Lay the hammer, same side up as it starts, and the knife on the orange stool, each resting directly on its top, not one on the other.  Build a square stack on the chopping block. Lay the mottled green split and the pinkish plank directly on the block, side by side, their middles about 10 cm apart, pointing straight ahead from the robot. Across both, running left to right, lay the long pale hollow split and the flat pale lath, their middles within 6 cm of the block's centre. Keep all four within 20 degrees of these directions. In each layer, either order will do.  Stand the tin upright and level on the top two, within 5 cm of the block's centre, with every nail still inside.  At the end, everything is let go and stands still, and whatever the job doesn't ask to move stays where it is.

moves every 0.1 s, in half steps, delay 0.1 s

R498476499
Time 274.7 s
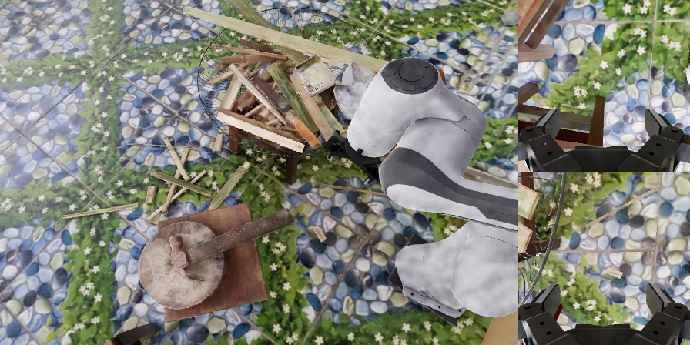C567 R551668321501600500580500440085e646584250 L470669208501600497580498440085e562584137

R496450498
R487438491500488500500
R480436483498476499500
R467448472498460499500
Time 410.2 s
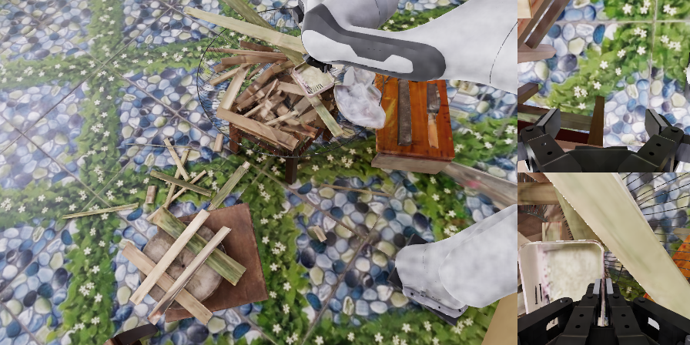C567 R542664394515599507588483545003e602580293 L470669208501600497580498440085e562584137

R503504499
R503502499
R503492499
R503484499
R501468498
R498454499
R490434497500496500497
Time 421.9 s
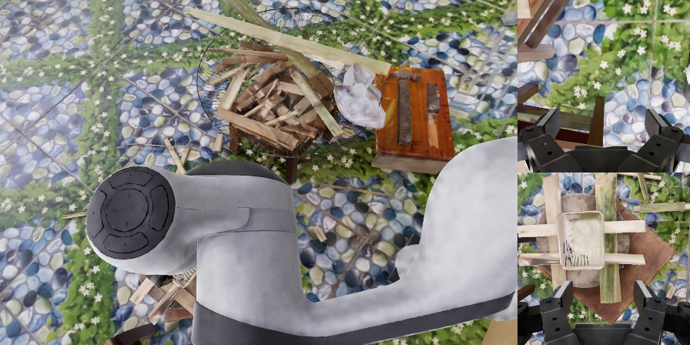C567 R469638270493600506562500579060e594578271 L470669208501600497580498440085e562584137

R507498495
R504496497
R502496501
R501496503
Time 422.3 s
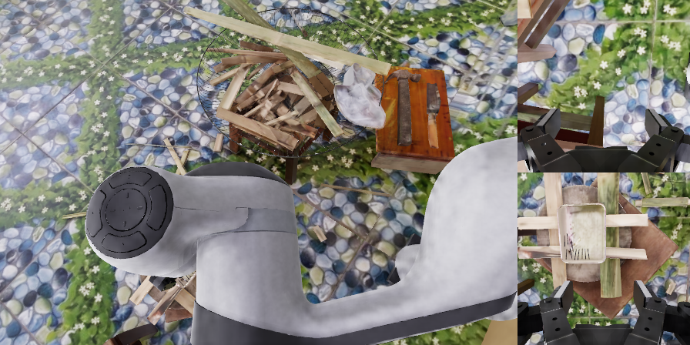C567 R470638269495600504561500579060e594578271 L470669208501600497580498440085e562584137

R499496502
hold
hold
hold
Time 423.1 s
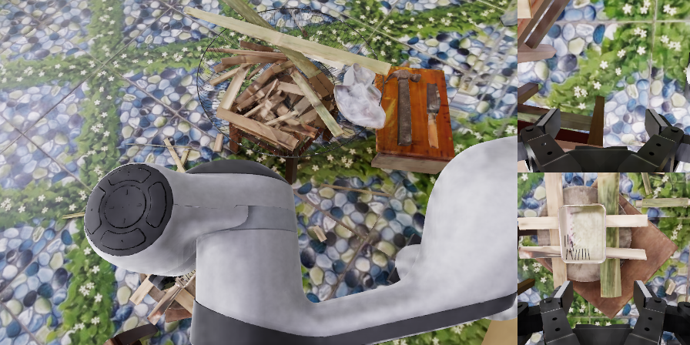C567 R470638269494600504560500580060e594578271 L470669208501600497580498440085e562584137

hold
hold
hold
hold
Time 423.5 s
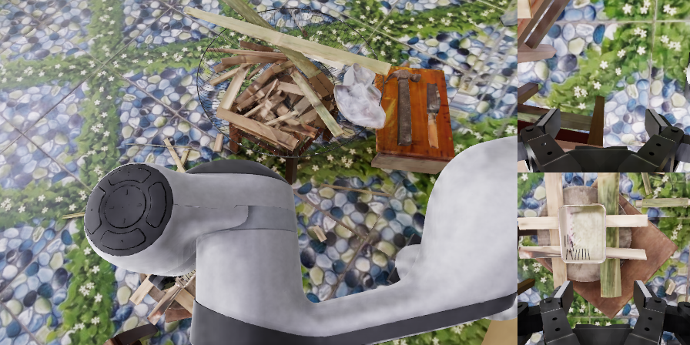C567 R470638269494600504560500580060e594578271 L470669208501600497580498440085e562584137

hold
hold
hold
hold
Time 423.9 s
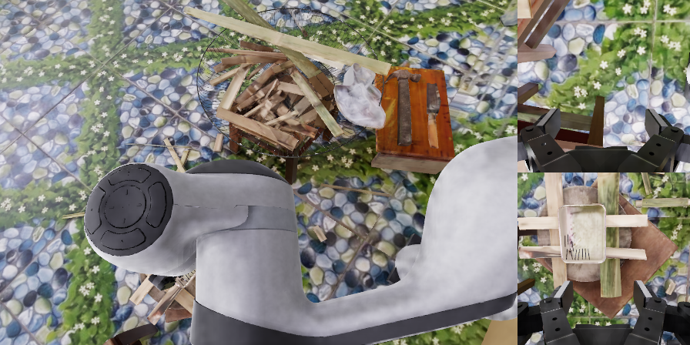C567 R470638269494600504560500580060e594578271 L470669208501600497580498440085e562584137

done
